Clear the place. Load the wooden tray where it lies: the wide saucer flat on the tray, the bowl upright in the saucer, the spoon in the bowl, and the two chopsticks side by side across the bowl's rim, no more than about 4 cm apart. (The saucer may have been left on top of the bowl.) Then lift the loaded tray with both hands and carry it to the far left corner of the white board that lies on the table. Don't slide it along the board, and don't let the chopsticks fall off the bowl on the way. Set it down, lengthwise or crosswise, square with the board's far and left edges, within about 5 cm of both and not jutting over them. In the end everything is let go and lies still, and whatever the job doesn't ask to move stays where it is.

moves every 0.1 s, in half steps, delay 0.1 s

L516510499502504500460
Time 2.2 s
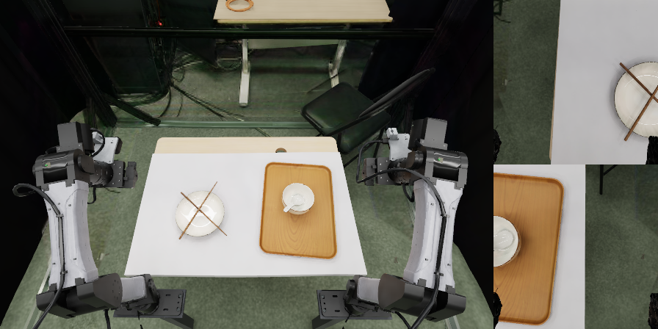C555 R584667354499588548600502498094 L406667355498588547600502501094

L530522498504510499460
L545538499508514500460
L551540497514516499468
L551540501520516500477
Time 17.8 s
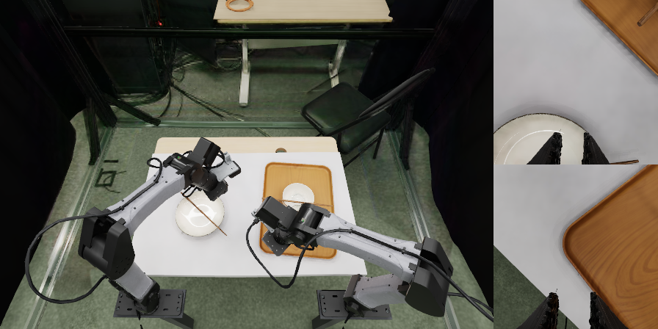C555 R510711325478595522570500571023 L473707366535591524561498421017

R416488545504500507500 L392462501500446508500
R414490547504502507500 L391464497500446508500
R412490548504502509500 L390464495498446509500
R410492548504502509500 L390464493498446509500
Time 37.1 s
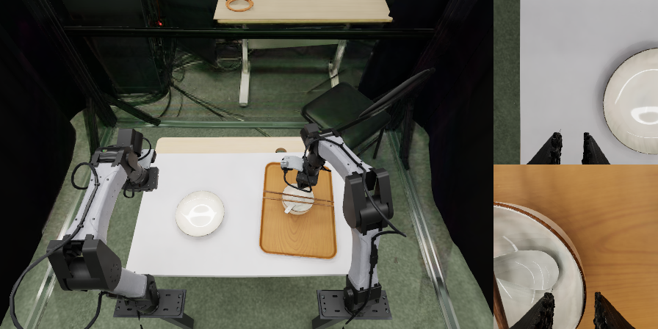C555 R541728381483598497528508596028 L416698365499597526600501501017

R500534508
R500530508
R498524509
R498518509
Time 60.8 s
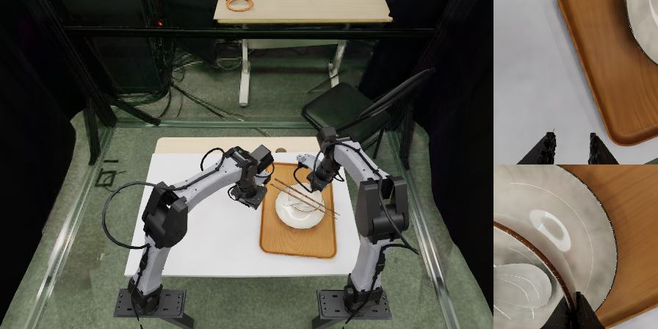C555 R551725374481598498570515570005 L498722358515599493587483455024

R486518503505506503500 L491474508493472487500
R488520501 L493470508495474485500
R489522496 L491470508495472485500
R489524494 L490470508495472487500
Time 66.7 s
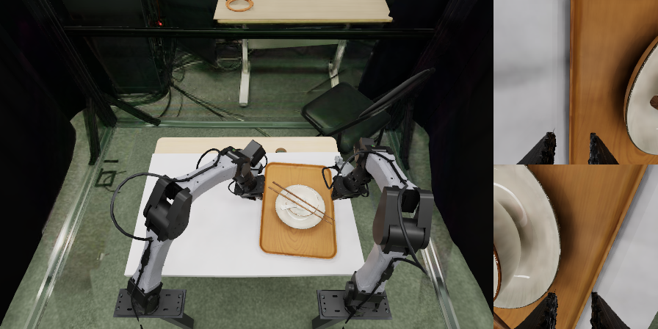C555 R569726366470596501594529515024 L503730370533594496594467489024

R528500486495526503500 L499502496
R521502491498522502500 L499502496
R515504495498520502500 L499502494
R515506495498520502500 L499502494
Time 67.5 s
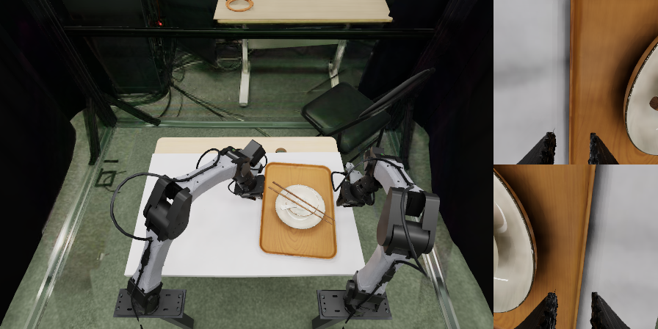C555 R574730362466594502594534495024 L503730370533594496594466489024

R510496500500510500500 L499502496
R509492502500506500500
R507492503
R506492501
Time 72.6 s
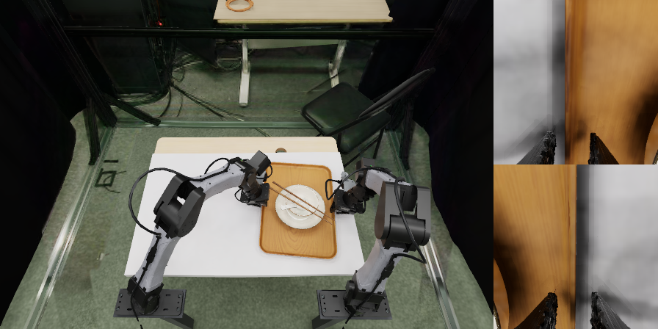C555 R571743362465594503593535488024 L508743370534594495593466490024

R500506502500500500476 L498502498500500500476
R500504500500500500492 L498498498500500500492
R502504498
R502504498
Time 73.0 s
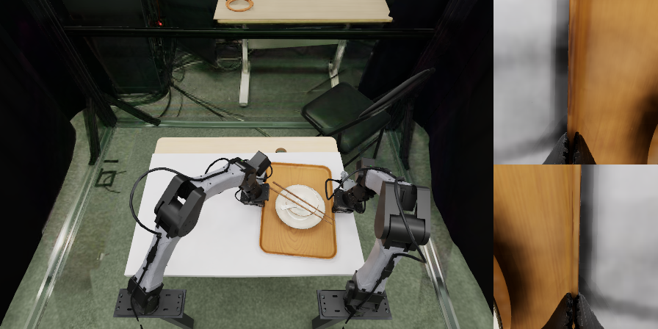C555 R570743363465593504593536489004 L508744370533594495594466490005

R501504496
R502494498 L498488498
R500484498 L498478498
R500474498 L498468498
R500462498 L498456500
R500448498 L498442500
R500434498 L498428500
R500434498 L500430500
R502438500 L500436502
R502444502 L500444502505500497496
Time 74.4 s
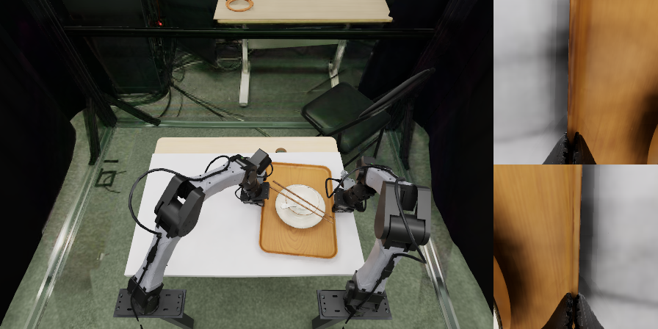C555 R570741362464593502593536489004 L508741369532594493594467491005

R500458502 L499454504508500498496
R498474500 L494462501
R496490499 L494478499
L494490501
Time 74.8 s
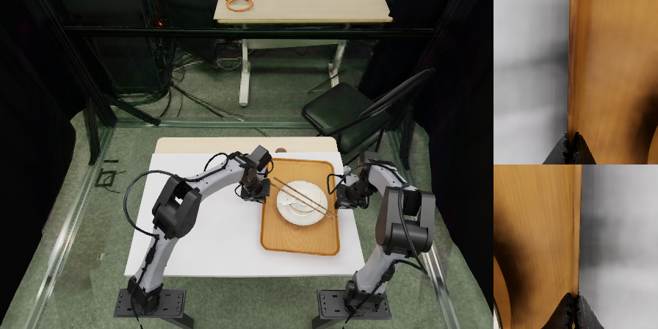C555 R571735362466594504593534489004 L508736370534594495593466490005

R500506502 L497496503
R500506502 L498498502
R502506502
R500506502
R500506502
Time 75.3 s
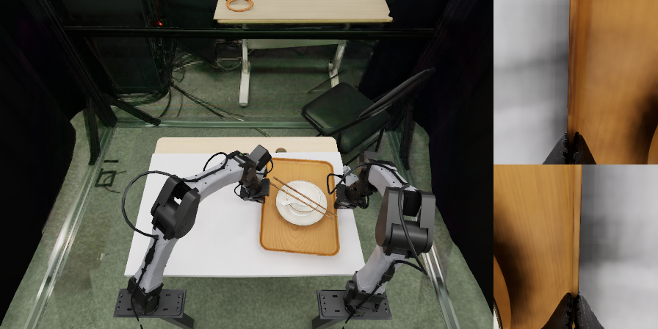C555 R570734362466594504593535489004 L508735369533594495594467490005

R500506502
R502506502
R502506502
R500506502 L501502504
R500506502 L503502503
R502506502 L503502503
R502506502 L502504502
R490504502 L490500502
R480500504 L480496502
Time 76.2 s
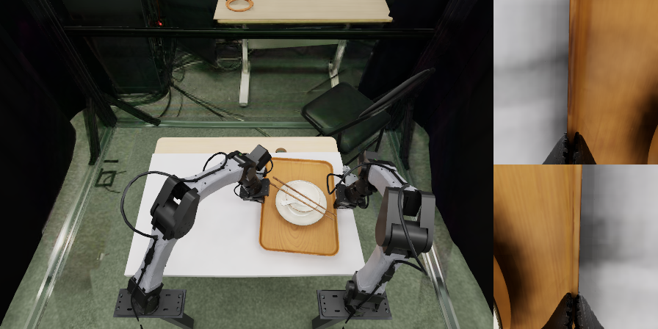C555 R570734362465594504593535490004 L507735369533594496594467490005

R466496505 L464494504
R455494508 L454492506
R443494510 L444492508
R437492513502502500497 L439492511
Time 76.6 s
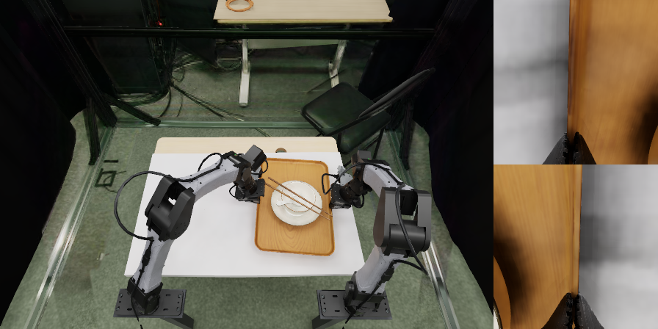C555 R565734363465594503593535491004 L502734369532595496594468492005

R430490515 L433494510501504496496
R426490516 L429494511
R422488517 L425496512501502494496
R420490519502502498497 L423496513501502494496
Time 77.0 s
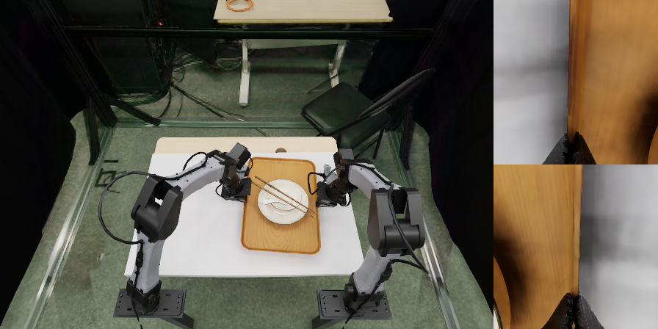C555 R553734364464593502593536492004 L490733369531595496595469493005

R420492519 L423498513501502494496
R420496517 L421500513
R420496517502502498497 L423502513
R420496517 L423502513499504494496
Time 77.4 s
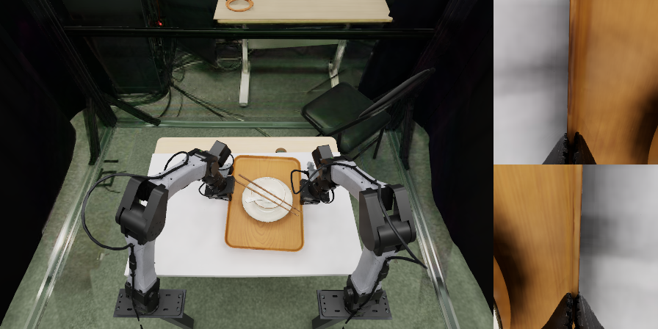C555 R539733366464593502593536493004 L476732371531595497595469494005

R417496516 L421502511
R417498514500502500497 L421502511499502496496
R416498510 L420502507
R414498510498500500497 L419502505
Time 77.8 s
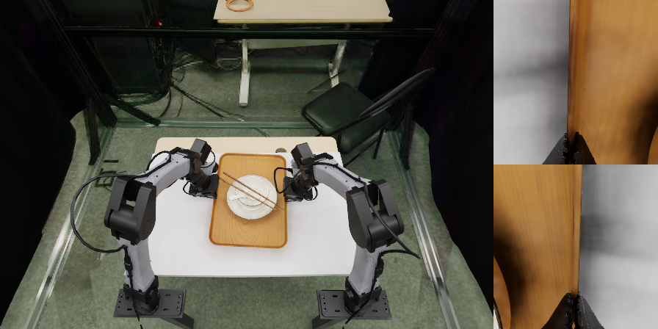C555 R525733369465594503593535494004 L462732373532595498595468494005

R414498510 L419502505497502495496
R414498510 L419502505499500494496
R416498508498500498497 L419502503
R416498508 L421502503497502495496
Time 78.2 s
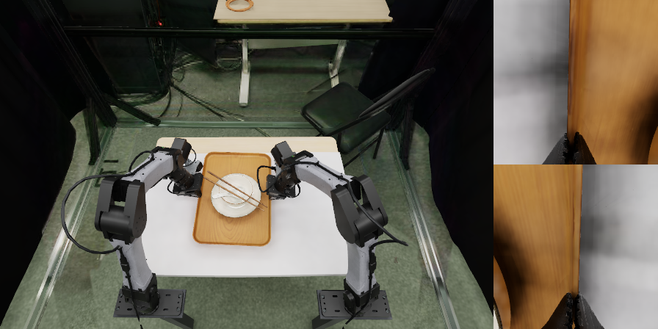C555 R511733371464593503593536495004 L448733375531595499595469495005

R417498506 L421502505497502495496
R419498503 L423504502497502495496
R419498503496502499497 L425504502496502493496
R419500503 L425506504496502493496
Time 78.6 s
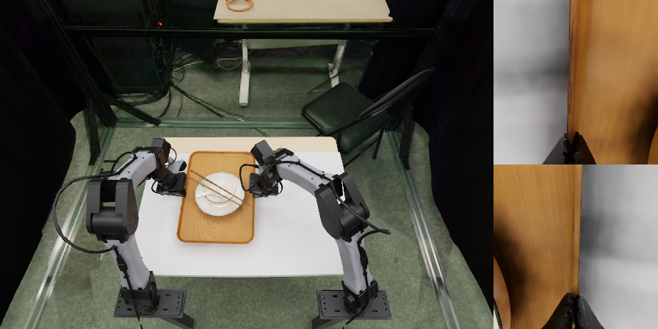C555 R497733374464593503593536497004 L434733376531595500595469497005

R419502503495502497497 L426508506496504493496
R421502505495504497497 L426508510496504493496
R423504504495504497497 L429512513496506493496
R427510501493506495497 L431520513494506491496
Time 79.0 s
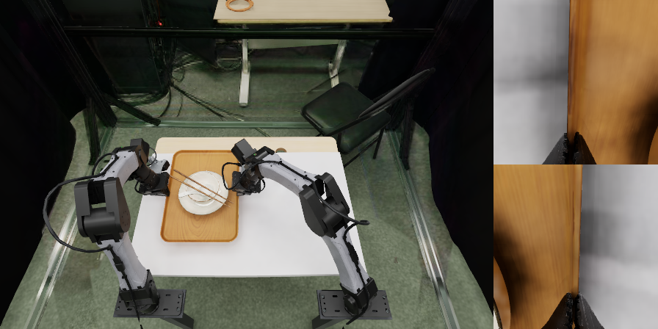C555 R482733376463593503593537501004 L419732376529596503596471499005

R430514499492506493497 L433528510492506490496
R434516498492506493497 L436530508492506490496
R458512493492506493497 L462528504493506487496
R467514491492506493497 L470530502493506487496
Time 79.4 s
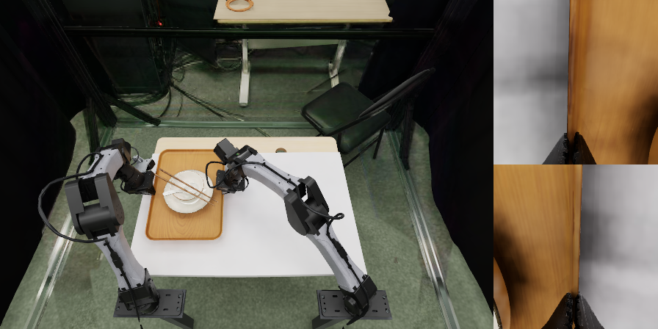C555 R468735379462593502593538501004 L405733378528596503596472500005

R476514491492506493497 L477532505493506487496
R477516497494506493497 L477532509493506487496
R485524495495506495497 L489538506495506487496
R496526491495506495497 L500542502495506487496
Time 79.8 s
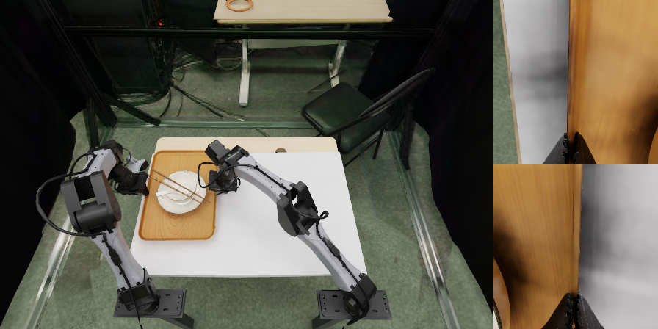C555 R462737379463593501593537501004 L399735379528596502596472500005

R504528491494506493497 L506542501495506487496
R507530492497504495497 L509546502495504487496
R507536494497504495497 L509550502495504487496
R507540494497504495497 L511552504495504487496
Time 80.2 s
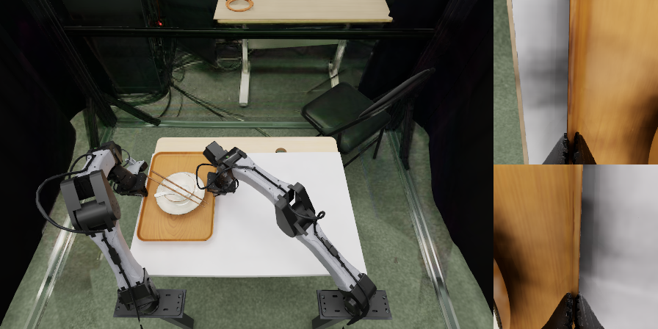C555 R461739378463593501593537500004 L398737378528596501596472500005

R509534496497504495497 L513550501497504486496
R510530498499502494497 L513546501497502486496
R510526498499502494497 L511540502497502486496
R508520498 L511536504497502486496
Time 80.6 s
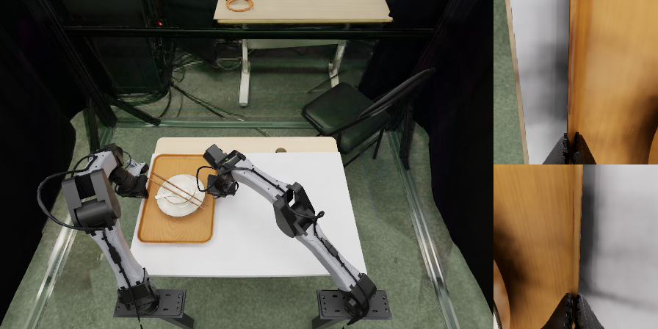C555 R461742378463593500593537499004 L398740378528596501596472499005

R508520498 L511534504497502486496
R508520498 L513534505497504486496
R510520500 L513534505497504486496
R510516498 L513532503497502486496
R508510500 L513526501497502486496
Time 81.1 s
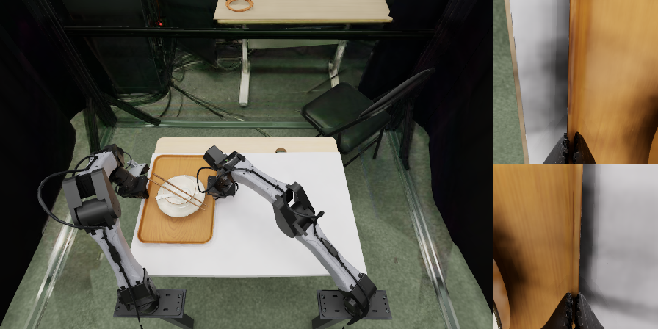C555 R461743377463593500593537498004 L398742378529596500596471499005

R506506499 L511514504500502490496
R508506500 L511510502498500492496
R508506500 L509504502
R506506501 L509502502
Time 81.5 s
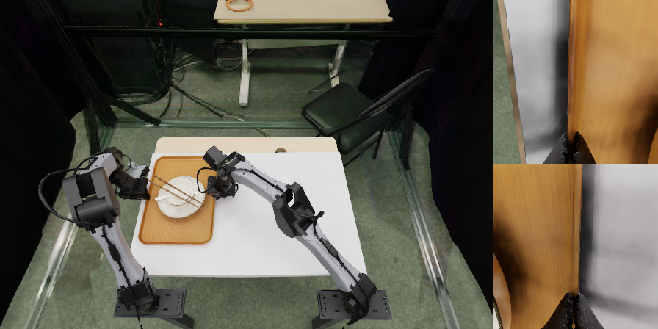C555 R461744377464593500593536498004 L398744378532595500595468499005

R506506499 L509502502
R506506501 L509500502
R506506501 L508502500
R504506501 L508502500
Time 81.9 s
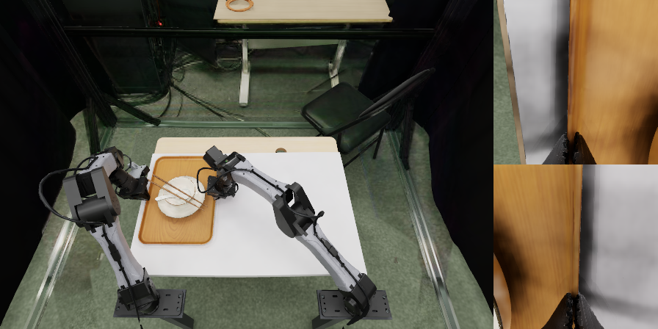C555 R461744377464593500593536498004 L398744378532595499595468499005

R504506499 L506502501
R504506501 L506500501
R504506501 L506502501
R506506501 L506502501
R504504501 L506500501
R504506501 L506502501
R504504501 L506502501
R504504501 L506500501
R504504501500500498523 L506500501500500498522
R504504499500500498523 L506500501500500498522
R499504496498500500517 L504502499500500498517
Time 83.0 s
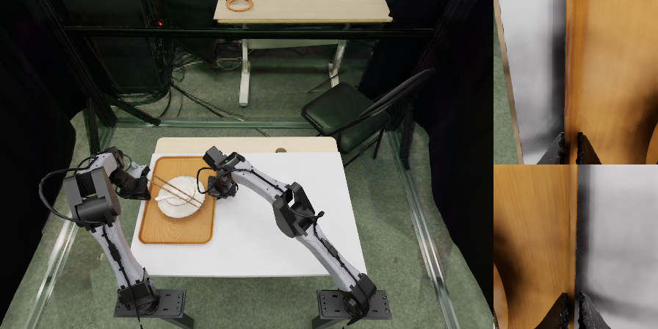C555 R462744378465594502594535498017 L399743379534594499594466498017

R498506490494498501500 L487506495
R498506490492498502500 L487506495
R498506490493498504500 L487506495
R506486490493498504500 L481486496
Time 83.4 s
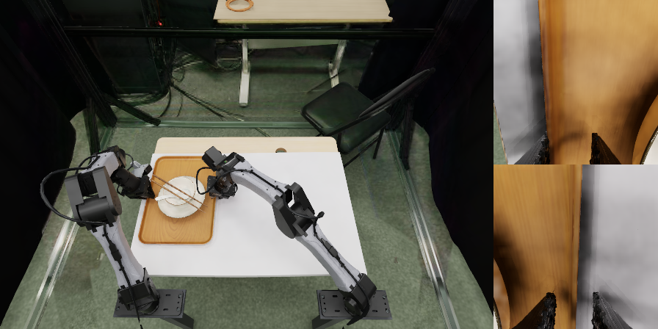C555 R462743378466594504594534499026 L401743379535594499594465497026

R512466489491498504500 L476466495
R522442489491498504500 L469442497
R528418488491498504500 L463420490
R530394487491498508500 L463408481494498501500
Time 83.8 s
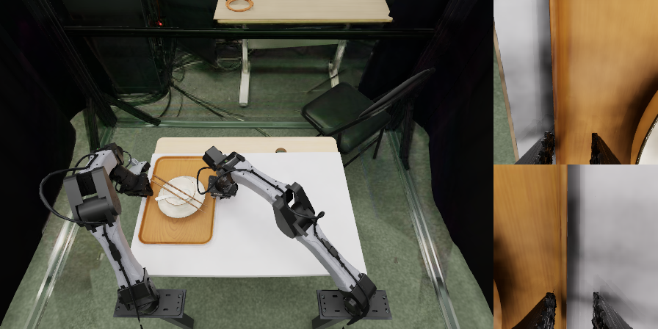C555 R464743379469595504595531498026 L398740382534594502594466497026

R526368486492496512500 L467404472492500502500
R520374488493496514500 L479426468490500500500
R499386494496496521500 L489446466490500500500
R479406488499494525500 L496466464490500500500
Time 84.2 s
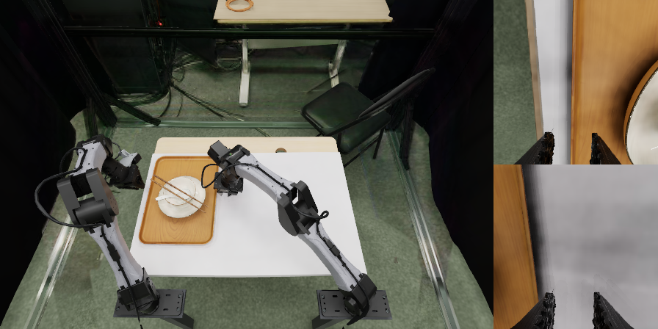C555 R472738379476597501597524496027 L394730383534594503594466497026

R470418486499494525500 L497472468492500502500
R465420487500494527500 L495472475495500503500
R465422487498494527500 L493472475
R465426487498494527500 L493474479
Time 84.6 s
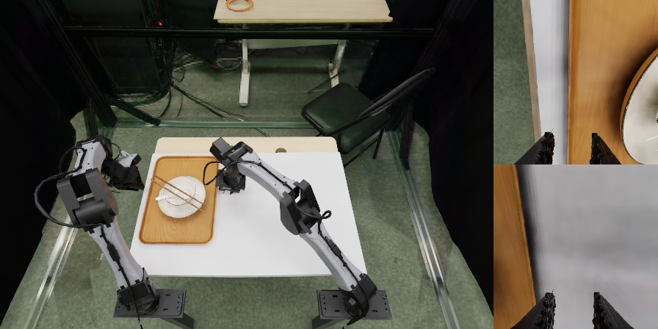C555 R473735379476597502597524495027 L394730381535594500594465498026

R467442489497494523500 L491474486
R473466487496494517500 L492478493
R481490488494496511500 L495486497
R489508488493496506500 L498494500
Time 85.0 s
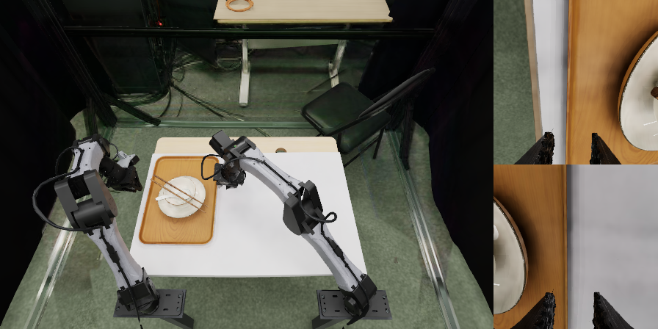C555 R470726379468595504595533498027 L394727379534594499594466499026

R494510491495498503500
R497510495 L498502502
R500512498 L499502504
R500508500
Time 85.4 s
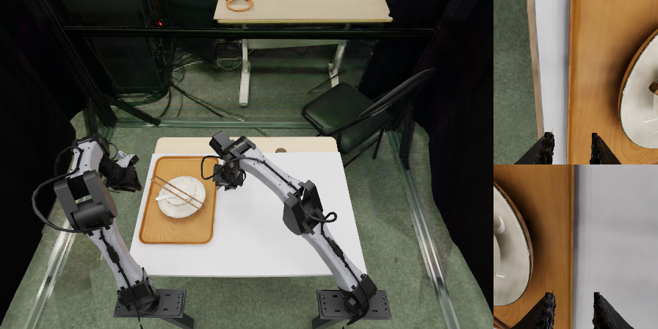C555 R469726378466594500594534498027 L393726379533594499594467499026

R498504502
R497500505
R497498505
R497498505
R497498505
R497498505
R497498505
R497498505
R497498505
R497498505
R497498505
hold
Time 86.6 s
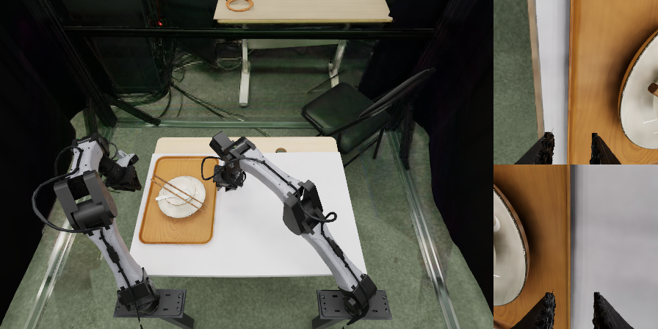C555 R469727378466594500594534497027 L393726379533594499594467498026

hold
R500504500
R500506500
R502506500
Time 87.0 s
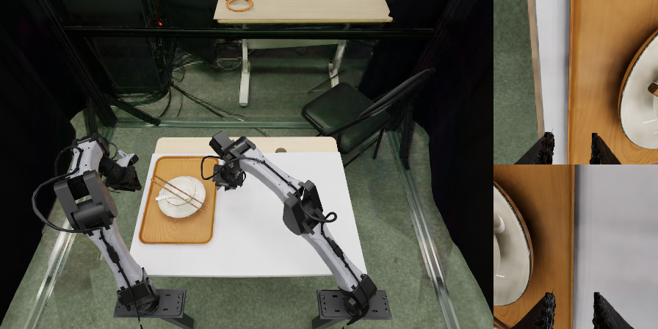C555 R469726378465594500594535498027 L393726379533594499594467498026

R502506498
R502506498
R503506497
R503506497
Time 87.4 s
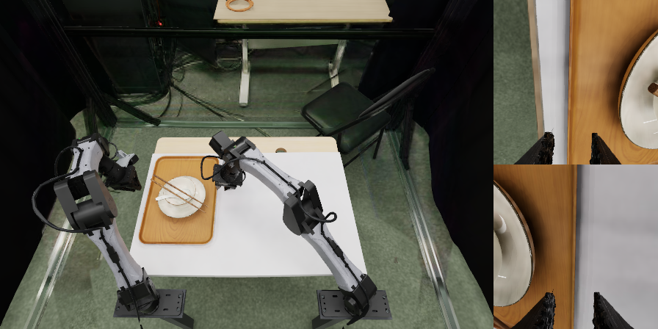C555 R469726378465594501594535498027 L393726379533594499594467498026

done
